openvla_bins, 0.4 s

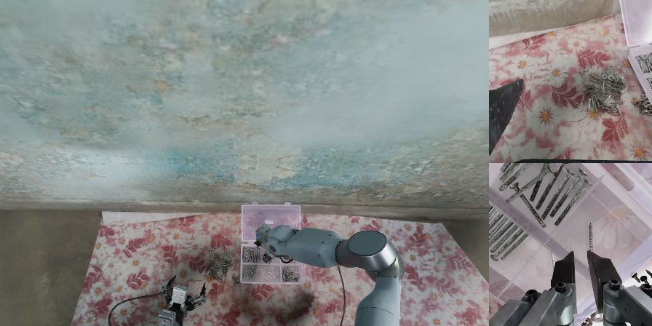R 98 386 1422, -8 46 89, 73 -58 36, 13. L -183 395 1202, 18 -43 89, 98 19 -10, 101. Camera 1469, 1 -49 -87

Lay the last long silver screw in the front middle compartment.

129 128 133 126 130 126 33 128 128 128 128 128 128 255
